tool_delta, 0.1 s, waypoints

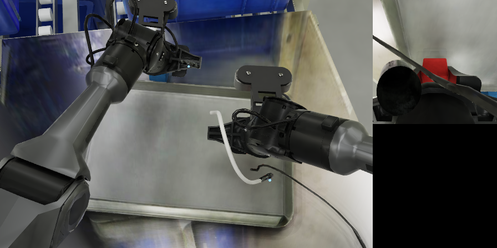R 116 657 370, 4 90 44, -100 1 7, 38. L -49 678 549, 10 83 54, -99 1 17, 62. Camera 710, 0 86 52, 100 0 0

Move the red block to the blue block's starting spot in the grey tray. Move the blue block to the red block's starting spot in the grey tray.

R500500500500500500462 L505502504498502499496
